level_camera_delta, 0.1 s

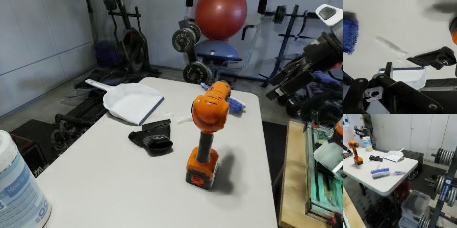R 270 225 464, -50 82 29, -46 3 -89, 88. Camera 437, 2 55 83, 100 -4 0

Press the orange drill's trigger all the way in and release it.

R482512465507498519500
